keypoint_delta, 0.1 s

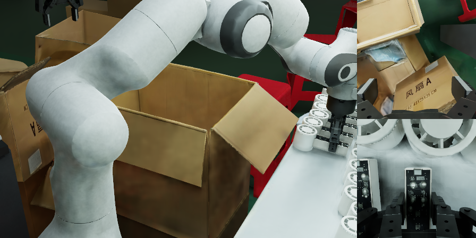R 445 655 1062, 0 100 -1, -38 -1 -92, 26. L -357 370 1307, -2 100 0, -73 -1 -69, 85. Camera 688, 0 48 88, 100 0 0

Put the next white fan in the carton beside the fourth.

R499473499491500476511500524 L500500500497500497503500503
